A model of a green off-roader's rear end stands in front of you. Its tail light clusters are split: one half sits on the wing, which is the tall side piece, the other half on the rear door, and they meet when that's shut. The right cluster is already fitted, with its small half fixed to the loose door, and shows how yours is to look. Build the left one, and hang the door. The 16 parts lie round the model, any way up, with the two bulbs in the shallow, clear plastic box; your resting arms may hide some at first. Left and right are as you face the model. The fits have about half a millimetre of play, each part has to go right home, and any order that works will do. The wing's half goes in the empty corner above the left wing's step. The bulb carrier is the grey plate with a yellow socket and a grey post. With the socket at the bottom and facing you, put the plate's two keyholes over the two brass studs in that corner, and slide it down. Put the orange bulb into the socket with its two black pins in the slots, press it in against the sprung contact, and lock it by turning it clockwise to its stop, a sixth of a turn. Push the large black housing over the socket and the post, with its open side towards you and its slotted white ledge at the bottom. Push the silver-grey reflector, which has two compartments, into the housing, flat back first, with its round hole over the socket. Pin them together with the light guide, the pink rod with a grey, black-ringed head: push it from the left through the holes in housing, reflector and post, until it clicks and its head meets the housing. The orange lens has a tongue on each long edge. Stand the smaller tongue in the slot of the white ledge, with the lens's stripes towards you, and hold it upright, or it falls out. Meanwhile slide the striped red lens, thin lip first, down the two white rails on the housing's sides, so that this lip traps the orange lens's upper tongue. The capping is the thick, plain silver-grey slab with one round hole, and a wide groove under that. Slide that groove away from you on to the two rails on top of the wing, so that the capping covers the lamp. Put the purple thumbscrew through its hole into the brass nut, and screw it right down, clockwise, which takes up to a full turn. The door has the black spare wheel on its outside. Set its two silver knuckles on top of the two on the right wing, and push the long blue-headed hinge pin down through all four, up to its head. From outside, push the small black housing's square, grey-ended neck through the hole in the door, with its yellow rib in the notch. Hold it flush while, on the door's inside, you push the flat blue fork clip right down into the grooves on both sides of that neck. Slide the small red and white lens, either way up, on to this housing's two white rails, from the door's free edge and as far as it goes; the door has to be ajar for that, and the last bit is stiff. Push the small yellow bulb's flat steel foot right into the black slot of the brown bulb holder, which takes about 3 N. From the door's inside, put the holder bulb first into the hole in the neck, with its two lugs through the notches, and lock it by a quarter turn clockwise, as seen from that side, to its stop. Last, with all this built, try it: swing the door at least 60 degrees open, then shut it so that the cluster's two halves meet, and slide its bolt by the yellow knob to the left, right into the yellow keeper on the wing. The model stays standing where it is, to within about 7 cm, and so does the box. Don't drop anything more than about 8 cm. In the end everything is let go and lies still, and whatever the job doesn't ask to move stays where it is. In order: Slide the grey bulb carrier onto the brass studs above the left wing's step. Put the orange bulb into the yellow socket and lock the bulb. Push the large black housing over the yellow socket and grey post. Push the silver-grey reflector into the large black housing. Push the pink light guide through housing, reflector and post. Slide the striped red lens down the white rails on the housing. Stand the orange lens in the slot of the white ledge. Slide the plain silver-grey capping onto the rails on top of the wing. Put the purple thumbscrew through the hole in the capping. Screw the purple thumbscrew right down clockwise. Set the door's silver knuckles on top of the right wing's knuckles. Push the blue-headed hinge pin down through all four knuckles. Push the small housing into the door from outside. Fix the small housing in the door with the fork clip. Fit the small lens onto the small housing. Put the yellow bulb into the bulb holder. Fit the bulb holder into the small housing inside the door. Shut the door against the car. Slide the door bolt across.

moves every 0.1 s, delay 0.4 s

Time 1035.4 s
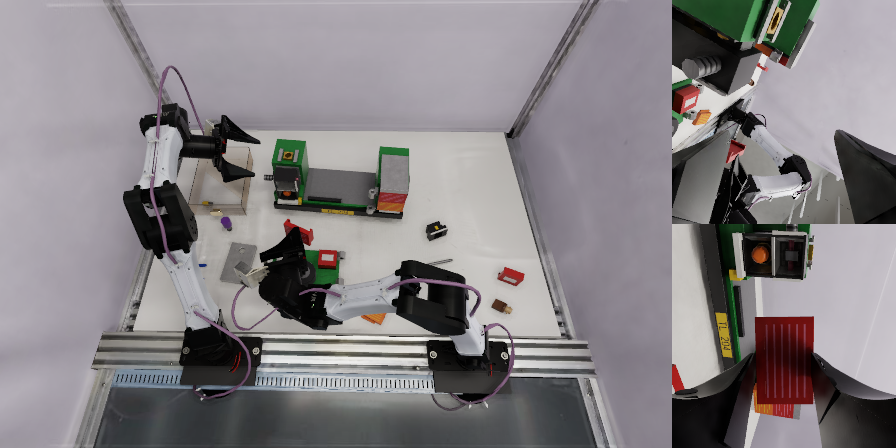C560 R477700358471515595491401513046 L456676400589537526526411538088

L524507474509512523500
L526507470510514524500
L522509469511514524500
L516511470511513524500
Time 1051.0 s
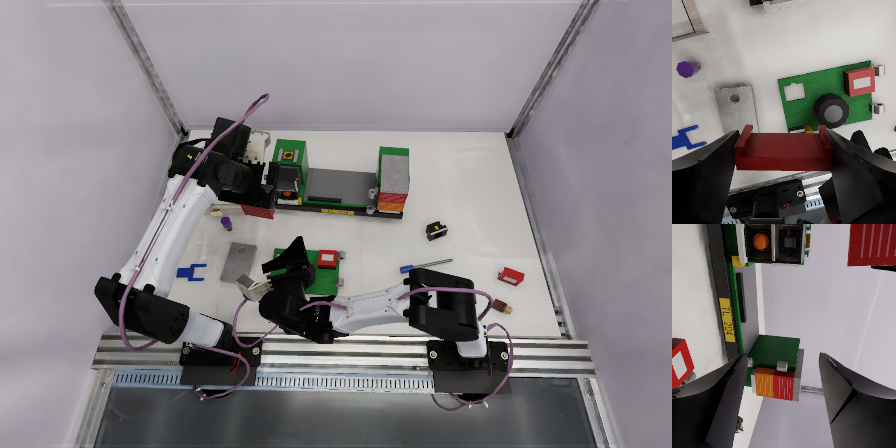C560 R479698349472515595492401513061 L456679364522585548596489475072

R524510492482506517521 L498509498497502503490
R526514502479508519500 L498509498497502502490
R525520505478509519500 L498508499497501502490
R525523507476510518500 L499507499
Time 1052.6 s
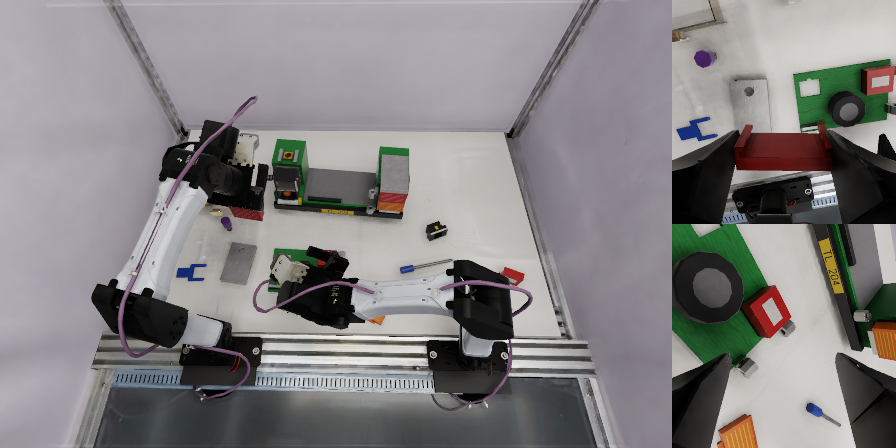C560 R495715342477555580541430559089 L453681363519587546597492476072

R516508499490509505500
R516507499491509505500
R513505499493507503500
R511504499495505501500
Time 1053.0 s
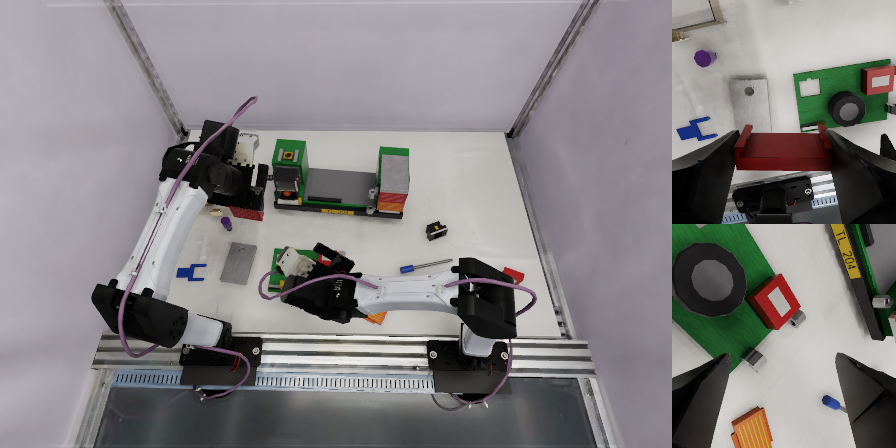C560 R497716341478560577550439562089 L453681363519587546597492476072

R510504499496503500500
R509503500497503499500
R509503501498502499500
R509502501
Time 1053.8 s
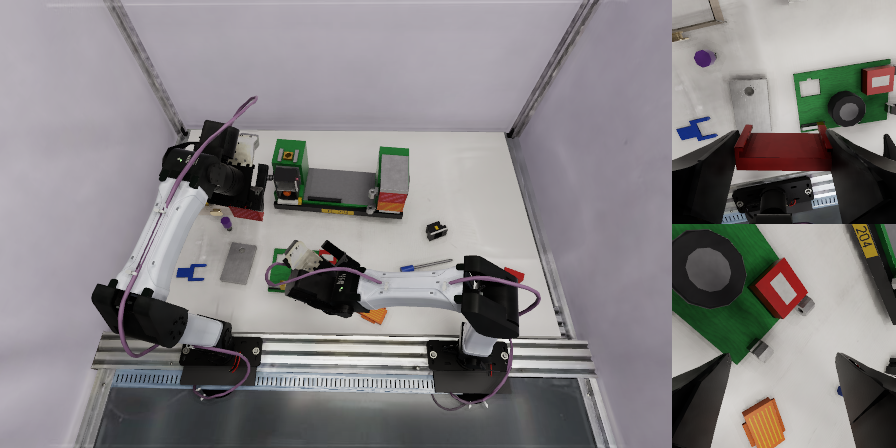C560 R499718341480565573557446563089 L453681363519587546597492476072

R502503500
hold
hold
hold
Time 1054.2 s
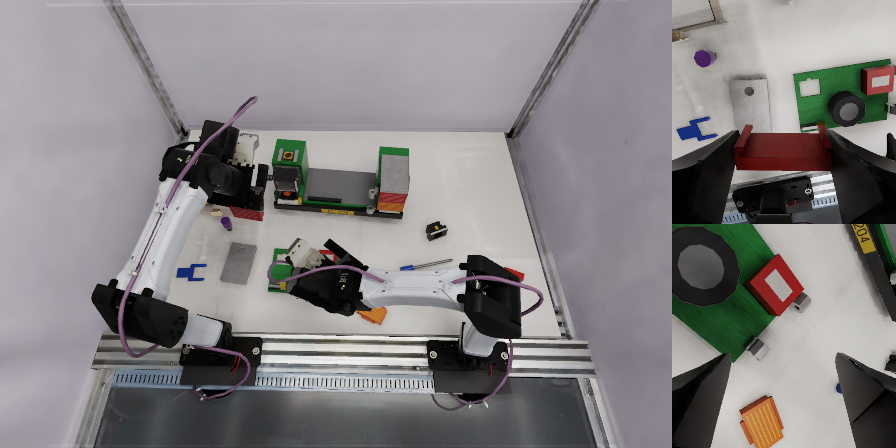C560 R501718341481566573557447562089 L453681363519587546597492476072

R505503499495505504500
R511507497490510507500
R516510495485515509500
R519510492483518511500
R518510489482519511500
R518510486482520511500
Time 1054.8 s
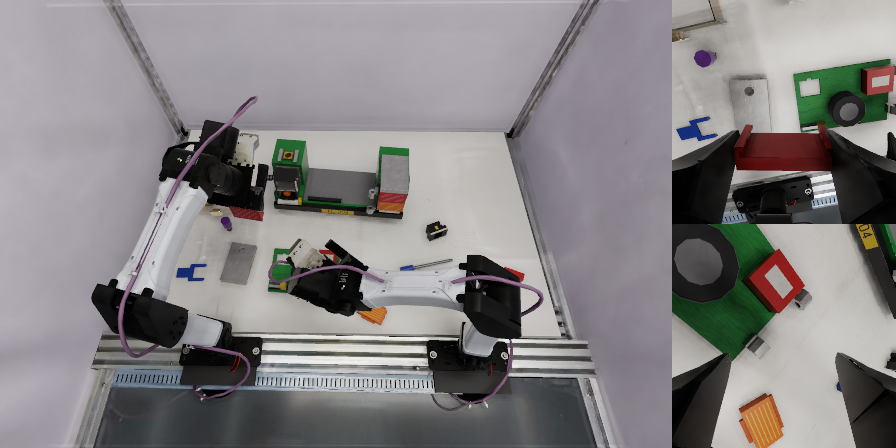C560 R502719341483568571560450562089 L453681363519587546597492476072

R518510485482521510500
R518509484482521509500
R518508483482522508500
R517507482482522508500
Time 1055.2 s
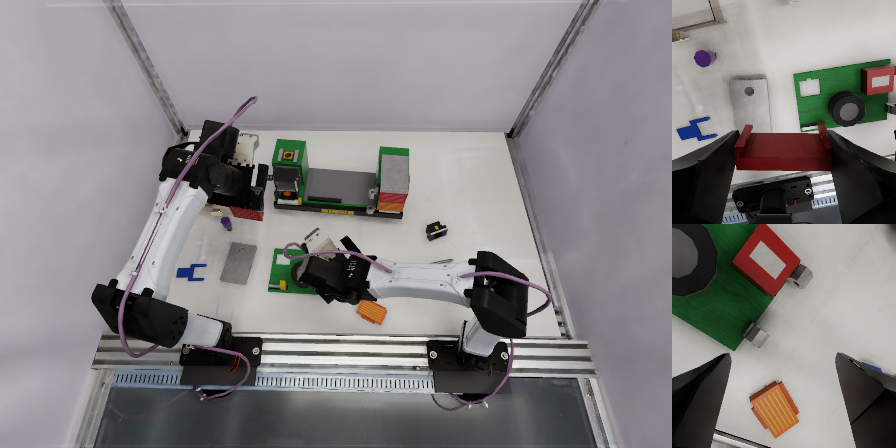C560 R507721340487575564573464558089 L453681363519587546597492476072

R517506481482522508500
R517505481482523507500
R516504481482523507500
R515503481482523506500
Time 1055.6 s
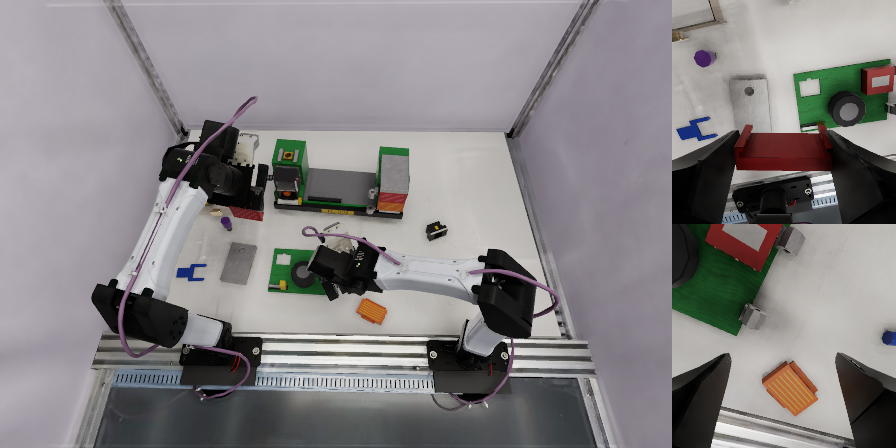C560 R511723337492584554587479545089 L453681363519587546597492476072

R515503480483523505500
R515502479483524505500
R514501479483524504500
R514500479483525504500
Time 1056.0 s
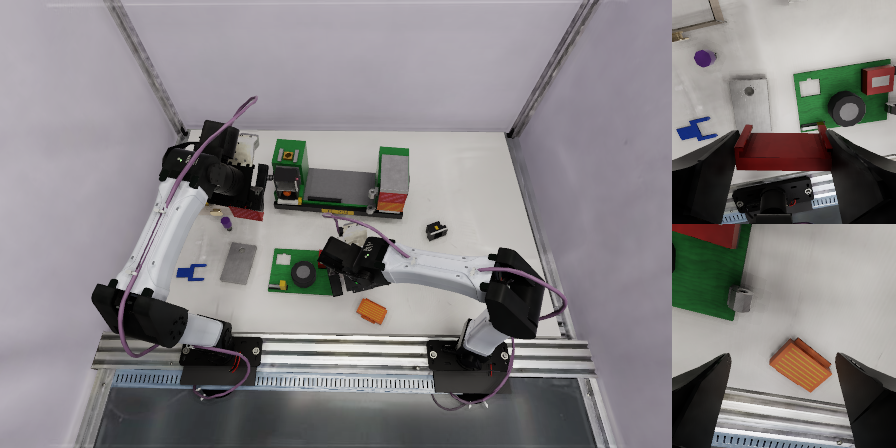C560 R516723333495591540597494524089 L453681363519587546597492476072

R513500480483525503500
R513500479483525502500
R512500479483524501500
R511500480483524501500
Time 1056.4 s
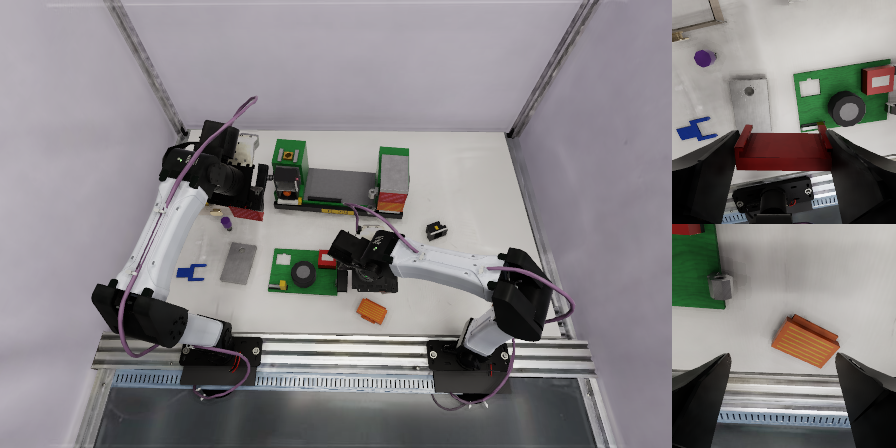C560 R519723329498596528600502502089 L453681363519587546597492476072

R511502481484522501500
R510505481485521500500
R508508485489515500500
R504510488492509499500
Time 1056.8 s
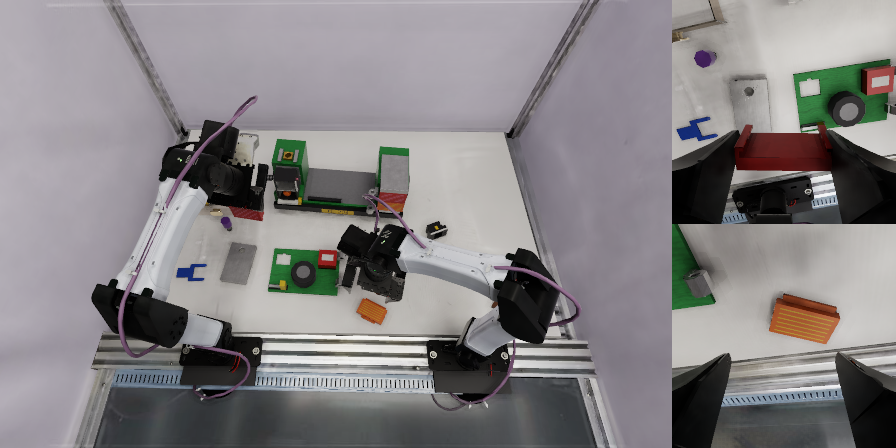C560 R522722326499599515597504478089 L453681363519587546597492476072

R502511492495504499500
R500510495497502500500
R498511497
R498512498
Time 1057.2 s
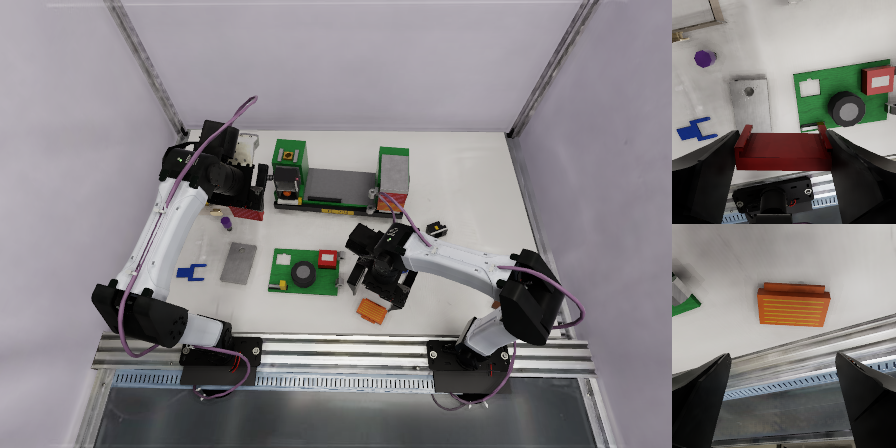C560 R525724323500600506593502462089 L453681363519587546597492476072

R497510499
R497507500
R497505499
R498504499
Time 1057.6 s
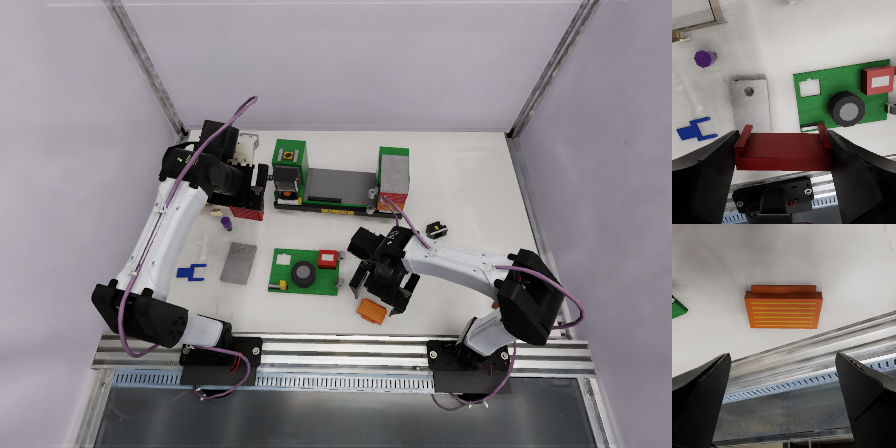C560 R526727321501600504591501460089 L453681363519587546597492476072

R498504499
R499504498
R499504498
R500504499
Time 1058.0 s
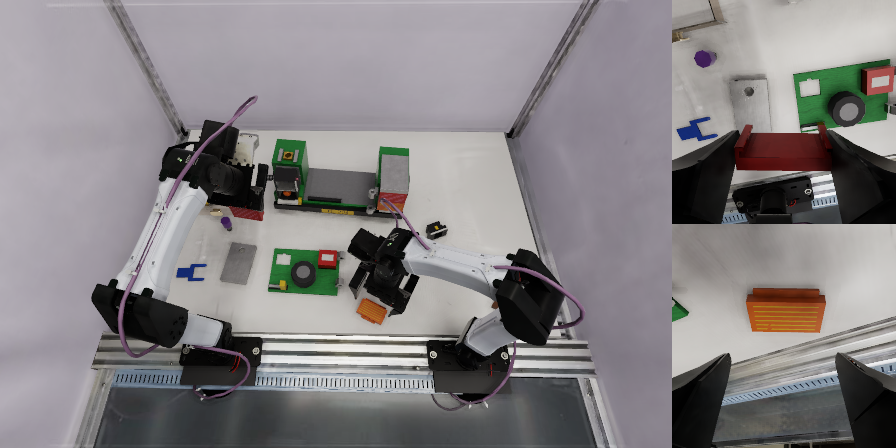C560 R525727322500600504591502460089 L453681363519587546597492476072

R500503499
hold
hold
hold
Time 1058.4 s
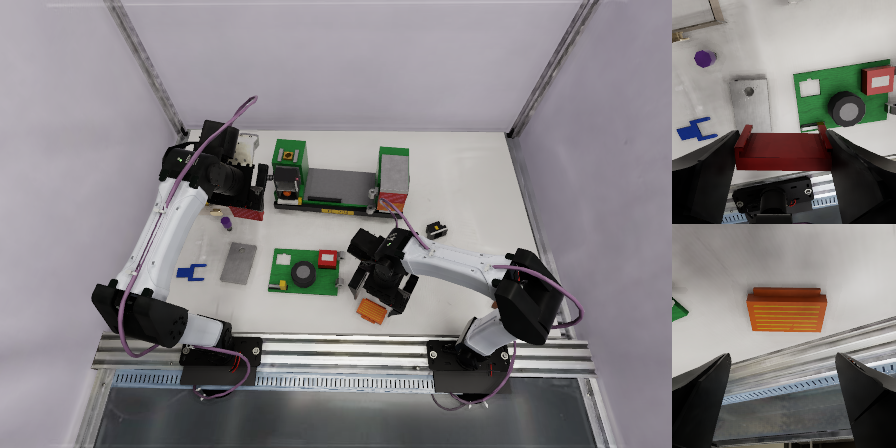C560 R525728321500600503591502459089 L453681363519587546597492476072

hold
R500509500
R501516500
R501521500
R501520501500500499500
R498515503
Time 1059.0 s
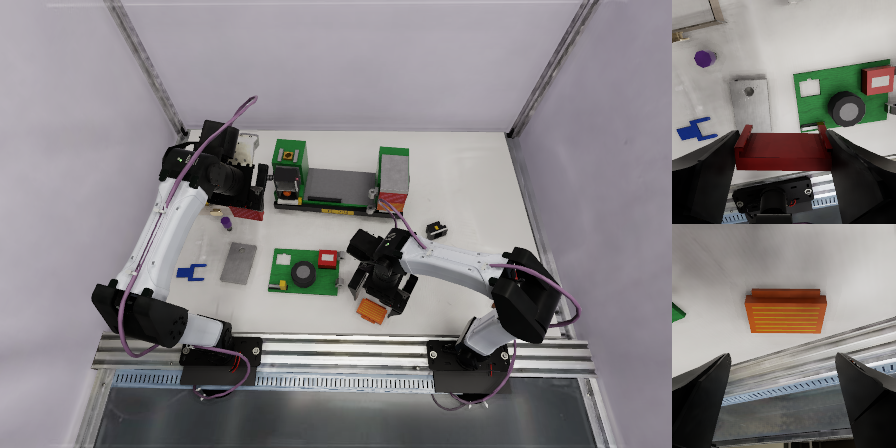C560 R525728321500600502591501459089 L453681363519587546597492476072

R497511503
R499510503
R500510502
R500510502
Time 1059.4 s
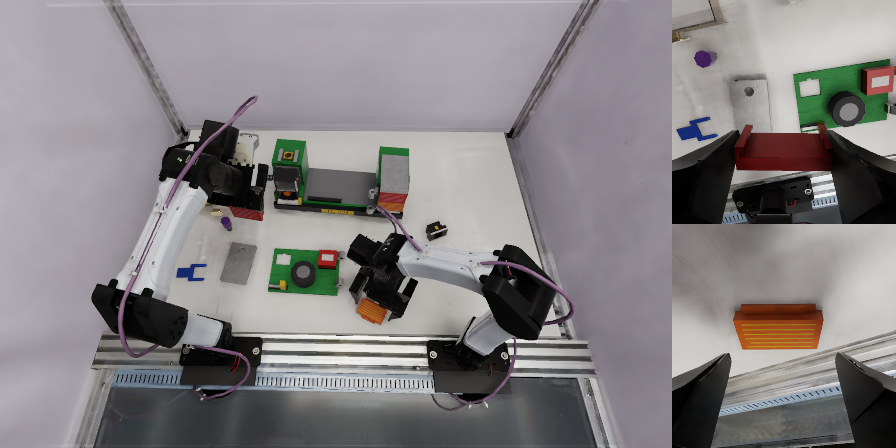C560 R526735321502600501591499459089 L453681363519587546597492476072

R500510502
R500507502
R500504502
R500502502
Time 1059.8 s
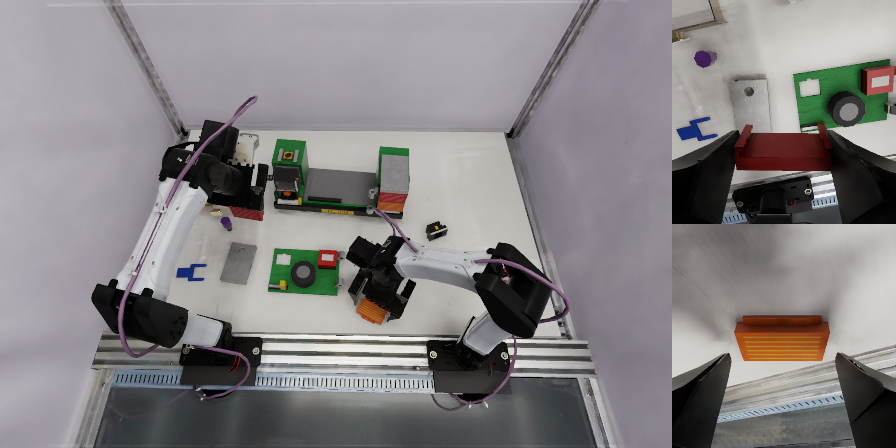C560 R525737321501600502591499459089 L453681363519587546597492476072

hold
hold
hold
hold
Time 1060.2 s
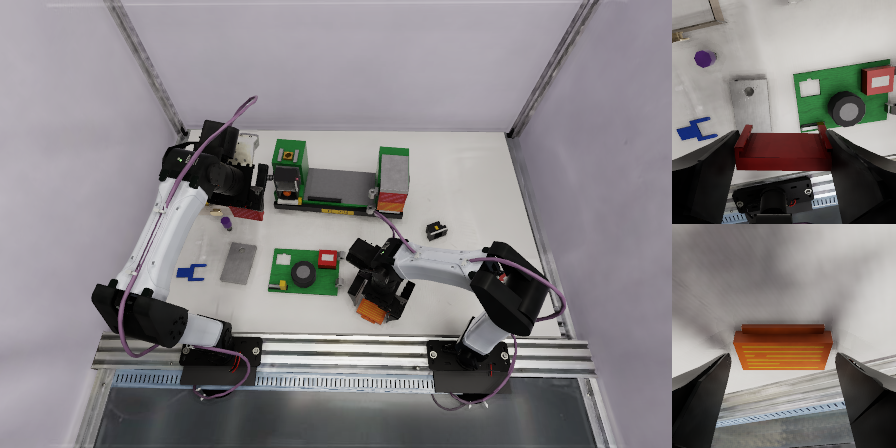C560 R525739321501600502591500459089 L453681363519587546597492476072

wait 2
R501500500500500500460
R501500500500500500460
R500500500500500500460
R500500500500500500460
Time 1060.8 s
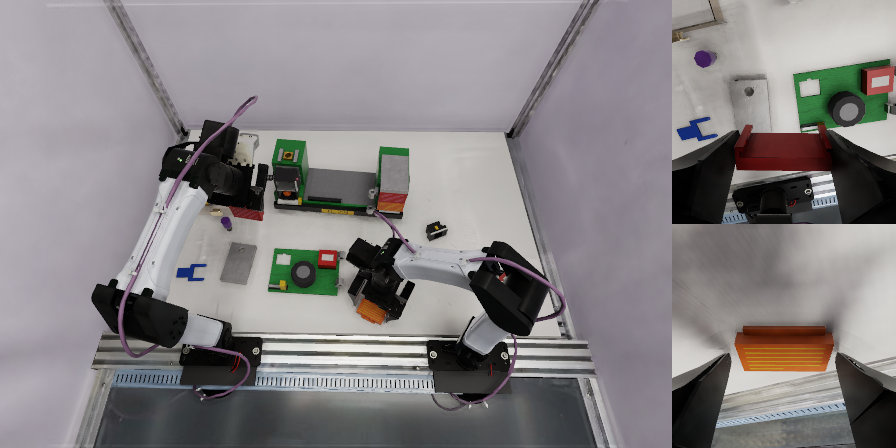C560 R525739321501600502591500459089 L453681363519587546597492476072

R500500500500500500460
R500500500500500500460
hold
hold
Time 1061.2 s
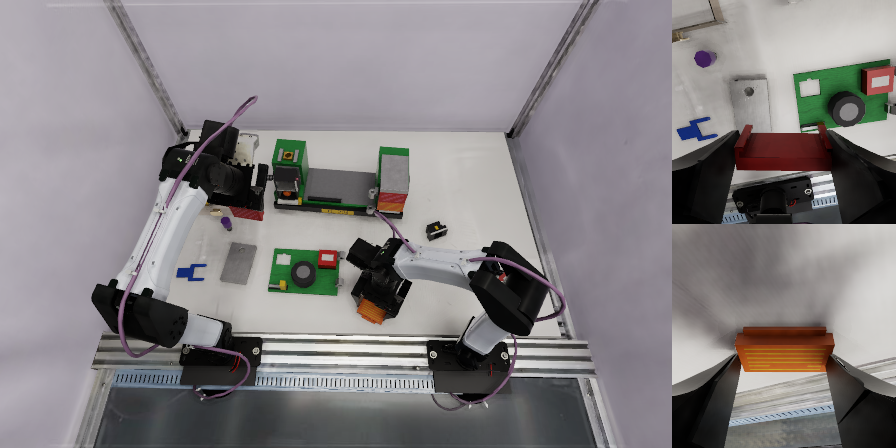C560 R525739321501600502591500459071 L453681363519587546597492476072

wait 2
R500495500 L506496513500499501490
R499489501 L511491526501497501490
R499487501 L513490531500496501490
R499477501 L516496534499495502490
R497467502 L516500532498494502490
R495459503 L517500533498493503490
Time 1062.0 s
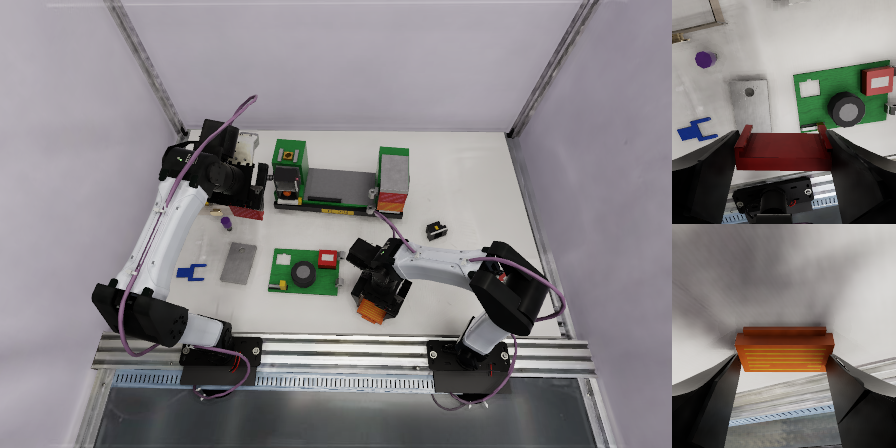C560 R525739321501600502591500459072 L454679366519586547597492476072

R495450503 L519504534498492502490
R498444501 L520507534499491503490
R502442499 L520511533498491503490
R499447504505496501490 L520517531499491503490
